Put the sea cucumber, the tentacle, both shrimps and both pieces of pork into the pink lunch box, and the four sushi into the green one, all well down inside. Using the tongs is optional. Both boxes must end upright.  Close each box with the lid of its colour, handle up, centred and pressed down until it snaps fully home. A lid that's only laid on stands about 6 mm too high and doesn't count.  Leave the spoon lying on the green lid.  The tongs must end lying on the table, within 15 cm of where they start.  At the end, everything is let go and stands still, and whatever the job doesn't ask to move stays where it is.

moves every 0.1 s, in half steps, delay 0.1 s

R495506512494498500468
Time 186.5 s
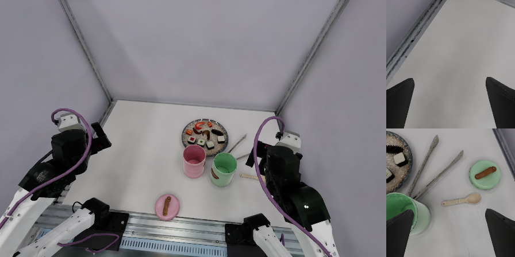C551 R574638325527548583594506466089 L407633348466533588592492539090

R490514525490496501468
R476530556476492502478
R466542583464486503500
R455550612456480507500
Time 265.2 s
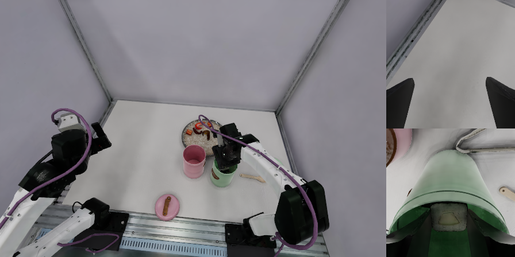C551 R543682340486595527595505532041 L407633348466533588592492539090

R498496502
R498496502
R498496502
R498496502
R498496502
R498496500
R498496502
R498496502
R498496502
R498494502
R498494502
R500494502
R500494502502498500514
R500494502502498500508
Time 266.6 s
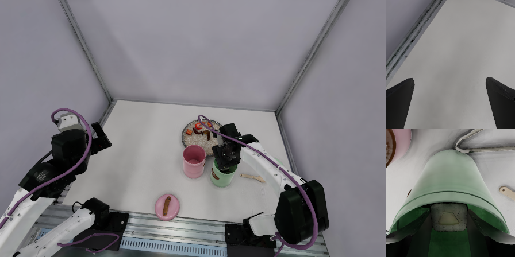C551 R543682340487595528595504531041 L407633348466533588592492539090

R500496502502498500508
R500496502
R500496502
R500496502
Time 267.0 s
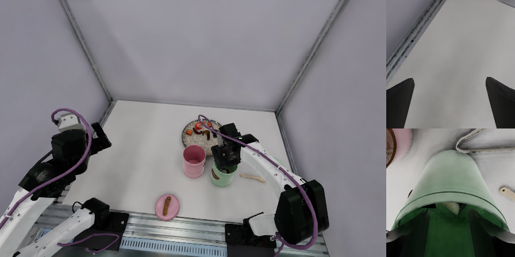C551 R543682340487595528595504531049 L407633348466533588592492539090

R500480504
R498466506
R497430512
R495402516
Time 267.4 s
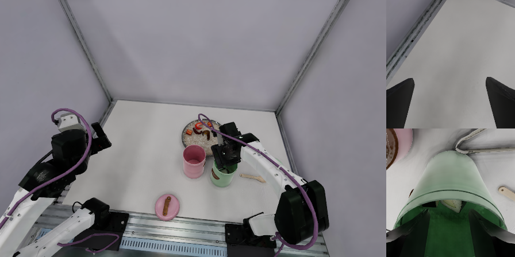C551 R543679341486595529595504531049 L407633348466533588592492539090

R493388533500498500500
R493392543
R492438581496496500500
R493482615496492500500
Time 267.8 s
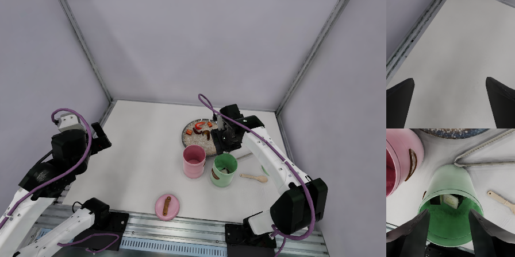C551 R540661350485593534595504531049 L407633348466533588592492539090

R495534639498488500500
R494560651500484502500
R490570657508480505500
R483564668517478509500
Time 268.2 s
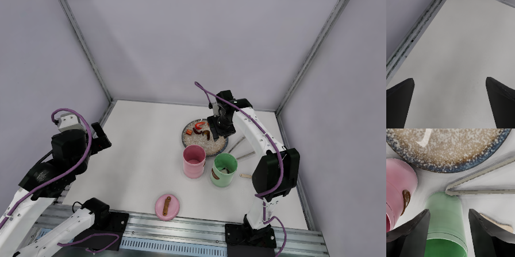C551 R539665368486594531594503533049 L407633348466533588592492539090

R482562676523478512500
R480562680527478514500
R481560672529478516500
R484556662531480518500
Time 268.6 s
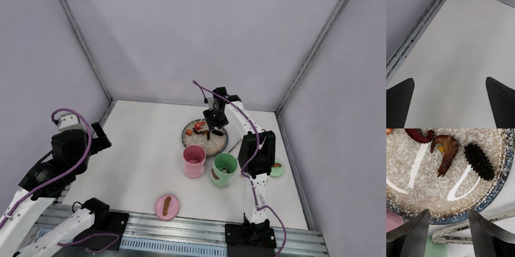C551 R535681396481592534591504541049 L407633348466533588592492539090

R487540637529482518500
R489526619529484516500
R493508587525486514500
R495496563521488510500
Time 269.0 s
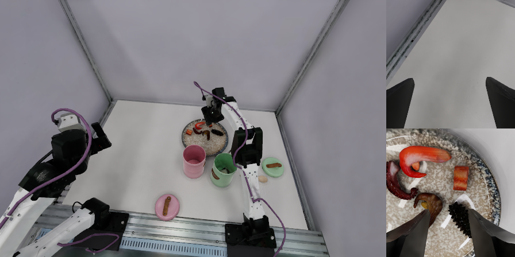C551 R533692415474587542589505546049 L407633348466533588592492539090

R499488538515490509500
R502482530513492507500
R504484524510494505500
R506486520508496505500
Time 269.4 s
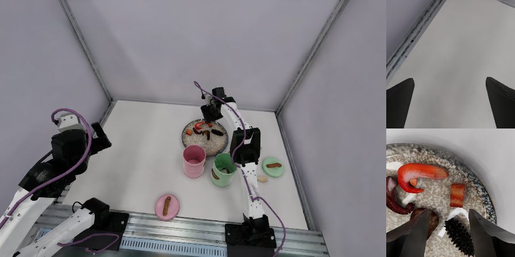C551 R532693420471585545587505548049 L407633348466533588592492539090

R507488517508496505500
R507490517508496505500
R507490517508496505500
R507492513506496506500
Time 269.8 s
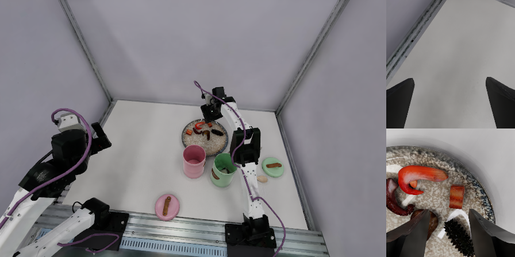C551 R531692420471584546587504548049 L407633348466533588592492539090

R509492511504496504500
R509494511504496504500
R509494511504496504500
R509494511504496504500
R509492511504496504500
R509492511504496504500
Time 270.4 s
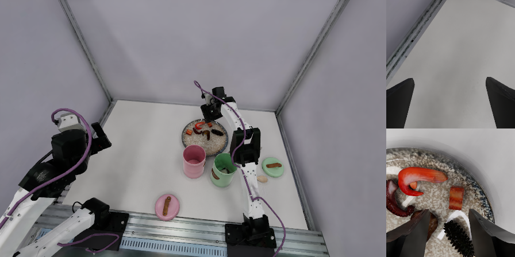C551 R531692421470584546587504548049 L407633348466533588592492539090

R509494509504496504500
R505494510504496504500
R503494508504496504500
R503496508504496504500
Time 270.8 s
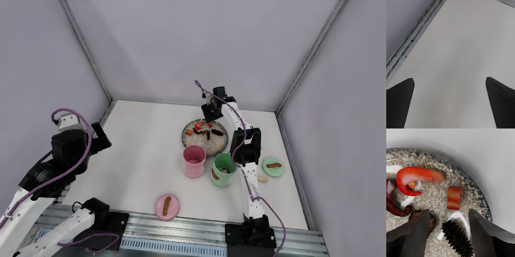C551 R532692421470583546587504549049 L407633348466533588592492539090

R505496508
R505496508
R505496508
R504496506
R504496506
R504496506
R504496506
R507506508500502502487
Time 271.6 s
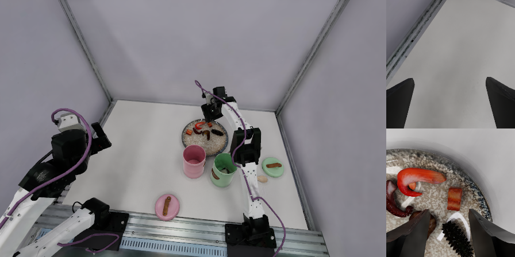C551 R532692421470583547587504549049 L407633348466533588592492539090

R507514508498508500487
R509530509496516498491
R511544509494522496500
R513548509496520498500
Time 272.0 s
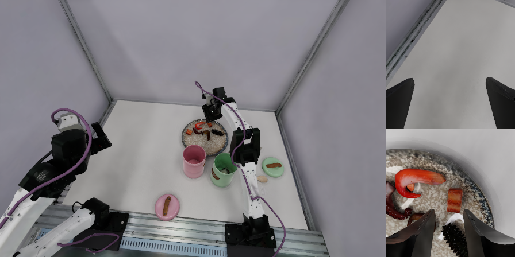C551 R532694421471584546588505547036 L407633348466533588592492539090

R511548511498514498500
R505538512502510500500
R505536508502506500500
R504530504
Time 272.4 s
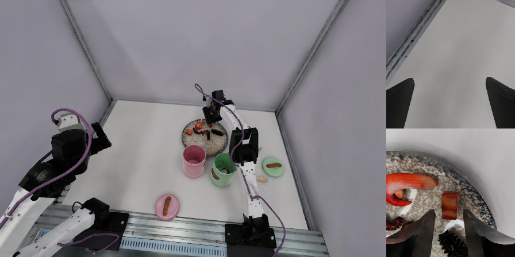C551 R533700422475585546591505542036 L407633348466533588592492539090

R502520504
R502510506
R502510504
R502510502
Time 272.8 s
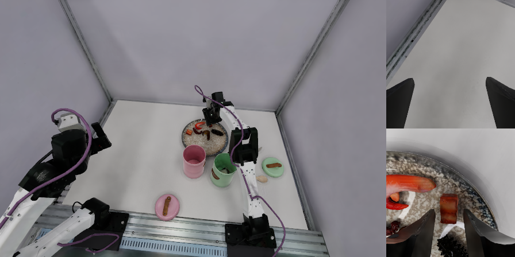C551 R534702422475585546591504542036 L407633348466533588592492539090

R502510500
R502512500
R502512500
R504512500
R504512500
R502512500
R502512500
R504512500
R502512500
R504512500
R504512500
R502512500
R502512498
R502512500
R502512500
R504512500
R502512498
R502512500
R502512498
R504512498
R504512498498504502463
R504512500498504502463
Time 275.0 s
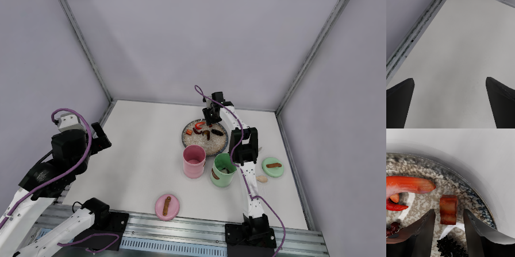C551 R534702422475585547591504542030 L407633348466533588592492539090

R502510500498504502476
R504508500500502500481
R504510500500502500481
R504508500500502500481
R504508500
R502508500
R504510500
R504510500
R504508500
R504508500
R504508500
R502508500
R502508500
R502508500
R504508500
R502510500
R502494500
R502480502500502502490
R502444502502502502490
R500408502504502504490
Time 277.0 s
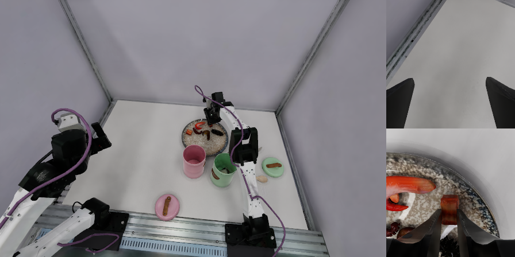C551 R534702422475585546591504541019 L407633348466533588592492539090

R488372477502500502490
R480356445498498500490
R466364394488494497490
R451352361488492495490
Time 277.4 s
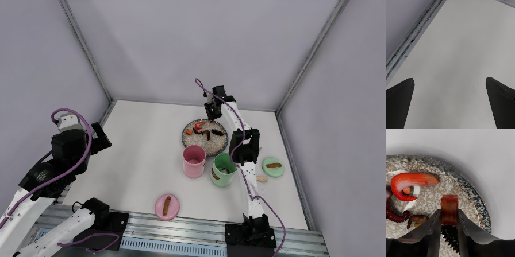C551 R533690421475585547591504541019 L407633348466533588592492539090

R442346344492488497490
R441358336492488497490
R447380338492490497490
R453402337490492495490
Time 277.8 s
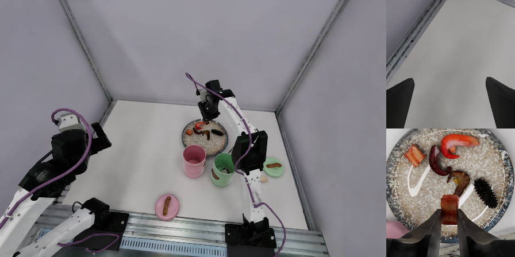C551 R523670400473587541588504548020 L407633348466533588592492539090

R457422333490492495490
R457428329492490495490
R461448335492490495490
R466464346492490495490
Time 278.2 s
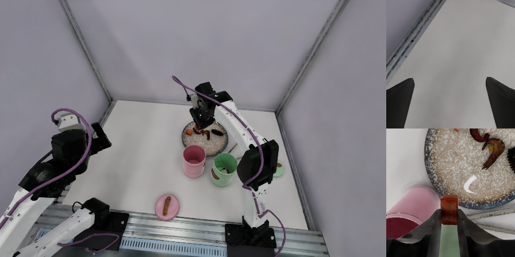C551 R514659376472589536584505554020 L407633348466533588592492539090

R476492373489494491490
R486512395485496489490
R494518426487500489490
R502514446489502491490
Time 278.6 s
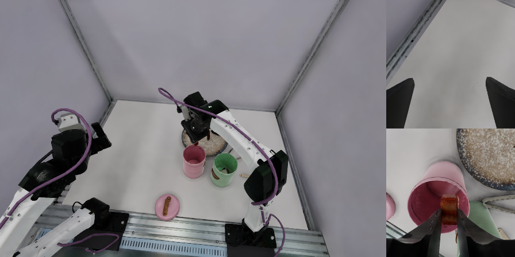C551 R508658358473592529580505559020 L407633348466533588592492539090

R509498465496502494490
R510488477
R513484481
R511484483
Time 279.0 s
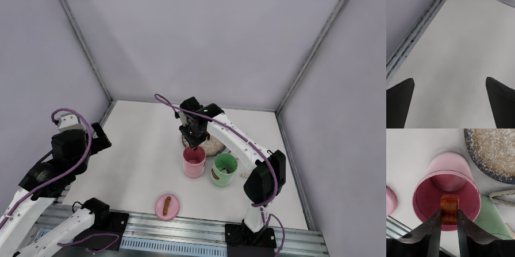C551 R507661355476593526581505559020 L407633348466533588592492539090

R511484483
R511486483
R511486483
R511486483
R511484483
R509484483
R509486483
R507490485
R505492488
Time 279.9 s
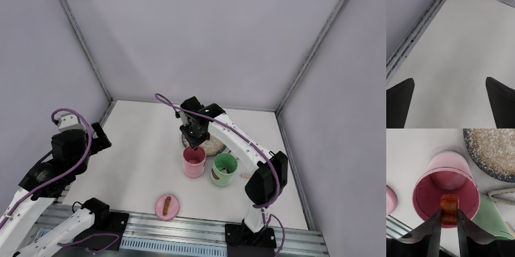C551 R508660354476593527581504559020 L407633348466533588592492539090

R505492488
R505492488
R505492488
R505492488
R505492488
R505492488
R505492490
R503494492
R502498496
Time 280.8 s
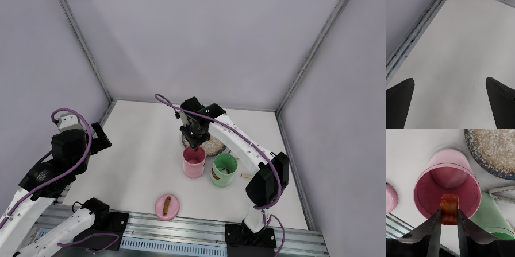C551 R508659353476593527581504559020 L407633348466533588592492539090

hold
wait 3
R500510500
R500518496
R498534494
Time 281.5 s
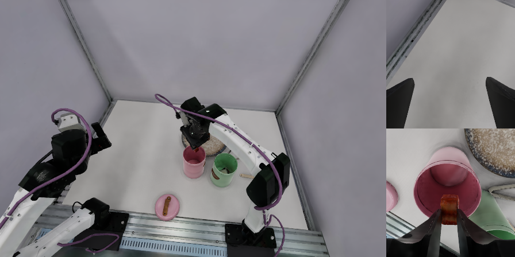C551 R509659352477594526581504559020 L407633348466533588592492539090

R494540496502498504490
R490542505504498504490
R487544511504498504490
R485544517
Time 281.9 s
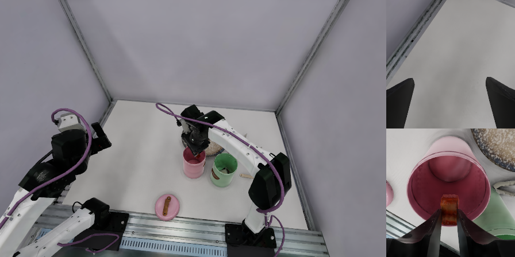C551 R510667348479595522581504559020 L407633348466533588592492539090

R485550517502498504490
R485554517500498502490
R485554517
R485562517498500500490
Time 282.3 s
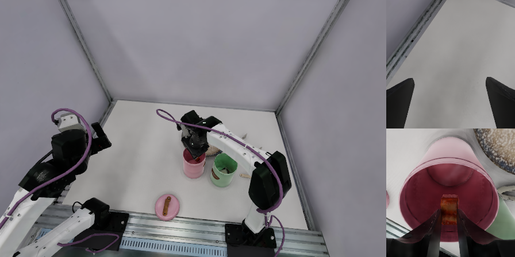C551 R510674348480595522581504559020 L407633348466533588592492539090

R487570515
R487562517496500498490
R489552515
R489534515
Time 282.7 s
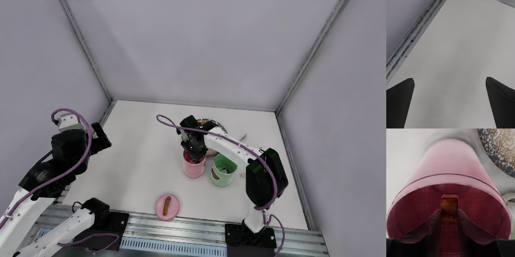C551 R510682349481596520581504559020 L407633348466533588592492539090

R491524513
R493518513
R493516511
R495516508
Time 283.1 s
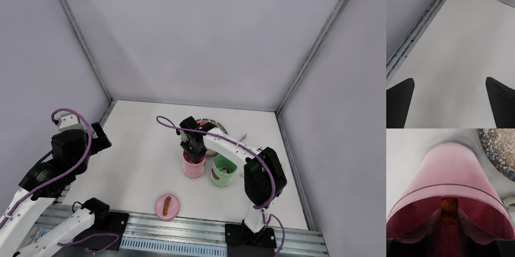C551 R509683349481596521581504559020 L407633348466533588592492539090

R495516508
R495516508
R495516508
R495516508
R495516508
R496516506
R496510506
R498502504
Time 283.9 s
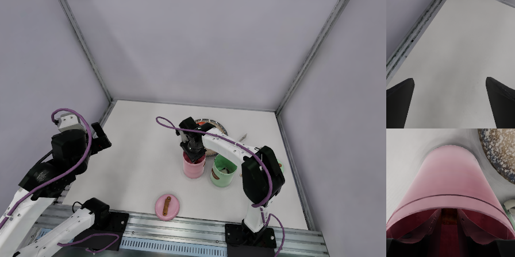C551 R509685350481596520581504559020 L407633348466533588592492539090

hold
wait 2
R500500502500498500514
R500500502500498500508
R500500502500498500507
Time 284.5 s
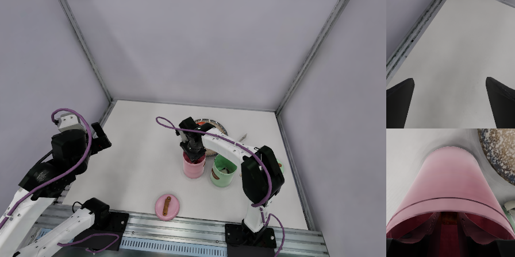C551 R508685350481596520581504559024 L407633348466533588592492539090

hold
hold
hold
hold
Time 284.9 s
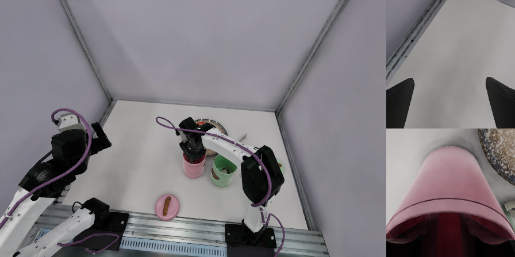C551 R508685350481596520581504559027 L407633348466533588592492539090

R498486504
R498472506
R495440510
R491412513
R491390513
R498386506
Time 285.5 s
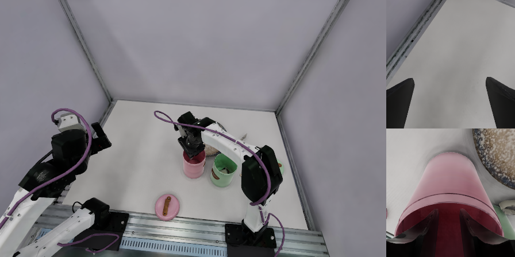C551 R506677354479595523581504559027 L407633348466533588592492539090

R516400523496516498500
R533414542496532498500
R558454578498556500500
R579488608498576502500
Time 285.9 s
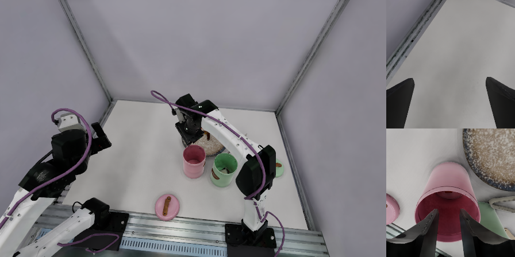C551 R504660361477593527584505555027 L407633348466533588592492539090

R591538617498580498500
R587570616496576496500
R576592606498566496500
R567598609502560498500
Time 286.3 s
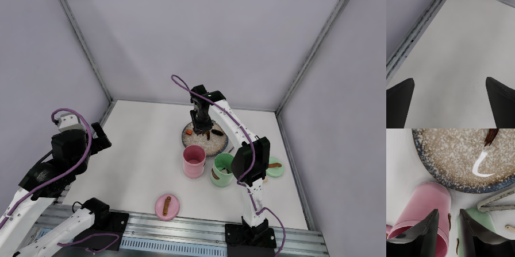C551 R516665375487594530597505526027 L407633348466533588592492539090

R558588604508552499500
R554580600510548499500
R545560587512540499500
R536542577514534501500
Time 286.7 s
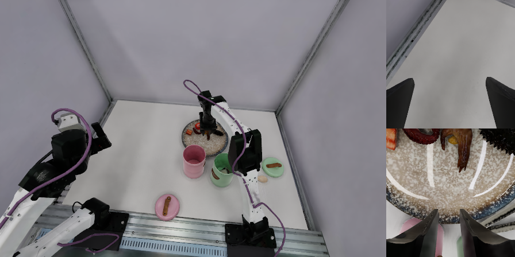C551 R527686388497596528600503499027 L407633348466533588592492539090

R525522558514526501500
R520506545514520501500
R513494533512514499500
R510486525512512499500
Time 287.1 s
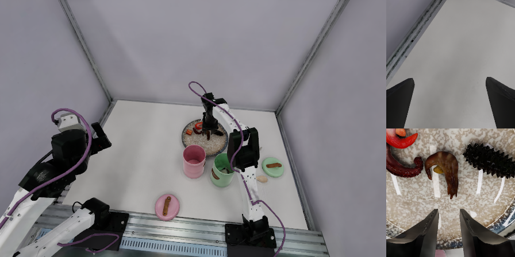C551 R530693394500595530599504489027 L407633348466533588592492539090

R510486519508510497500
R509488515508508497500
R509488513506508498500
R509488511506508498500
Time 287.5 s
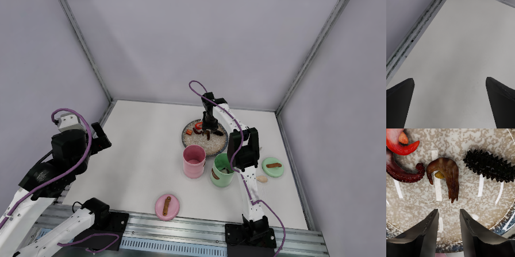C551 R530693396500595532599505488027 L407633348466533588592492539090

R511490511506508498500
R511490511506508498500
R511490511506508498500
R511490509504508498500
R511490509504508498500
R509490507504506498500
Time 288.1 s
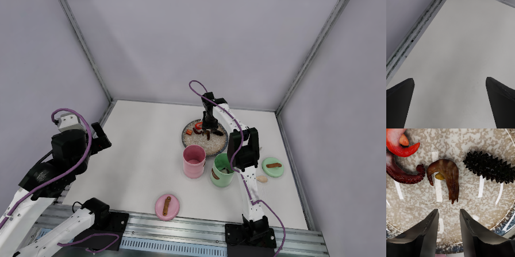C551 R530692396500595532599505487027 L407633348466533588592492539090

R509490507504506498500
R507490508504506498500
R507490508504506498500
R507490508504506498500
R507490508504504498500
R507490508
R506490506
R506490506
R507490508
R506490506
R506490506
R507490508
R506490506
R507500508504500498505
R505510508504496498505
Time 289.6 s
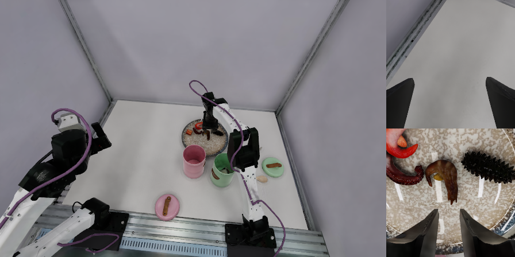C551 R530692396500595533599504486027 L407633348466533588592492539090

R507528508504492498500
R506546504502486498500
R508554501500488498500
R504550506502490500500
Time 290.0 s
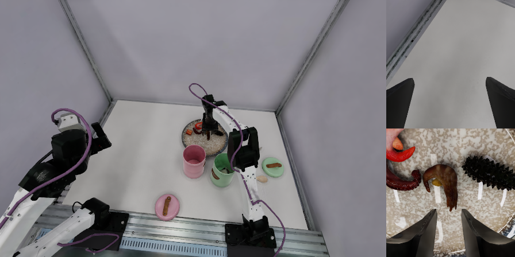C551 R531697396500594533599503489031 L407633348466533588592492539090

R501540508504494502500
R498538506
R498526504
R498516504
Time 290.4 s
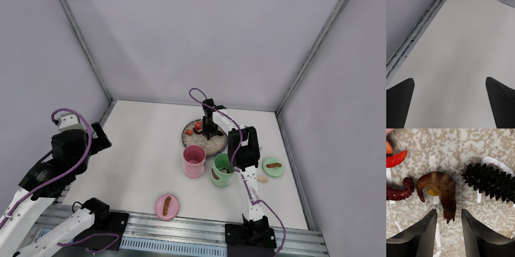C551 R531703397500594534599504491031 L407633348466533588592492539090

R500510500
R500508498
R502510494
R502508494
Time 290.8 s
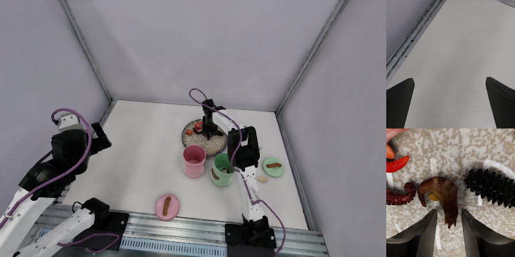C551 R531704398499594535599504491031 L407633348466533588592492539090

R502508494
R502508494
R502508494
R502508494
R502508494
R502506496
hold
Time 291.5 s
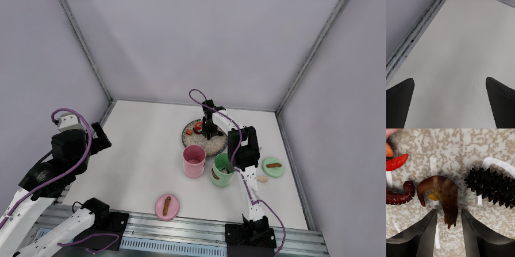C551 R531704398499594534600504492031 L407633348466533588592492539090

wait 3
R502504500
R502508500
R502514498
R500500500
hold
R500498500
R500496498
R500494498
R500494498
R500492498
R500490496
R500488496
R500486496
R500486496
R500486496500500500468
R500486496500500500468
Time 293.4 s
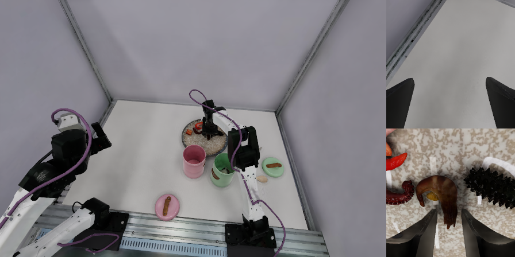C551 R531705397499594534600504492031 L407633348466533588592492539090

R500486496500500500480
R500486496500500500481
R500486496500500500481
R500486496500500500481
R500486496
R500486496
R500488496
R500488496
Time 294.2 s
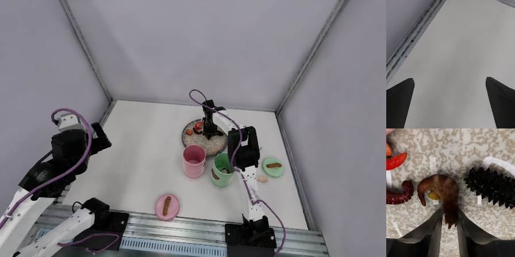C551 R531705397499594534600504492019 L407633348466533588592492539090

R500488500
R498488502
R498488502
R498488502
R500488502
R500488502
R500488502
R498488502
R498488502
R498488504
R498488504
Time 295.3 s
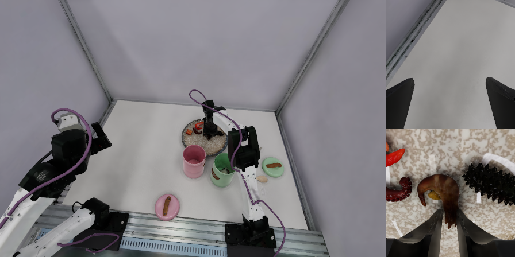C551 R531705396499594533600504492019 L407633348466533588592492539090

R498488506
R498490506
R499490508
R499490508
R499490508
R499488508
R497490508
R497488508
R497490508
R499490508
R499474510
R497460510
R495422512
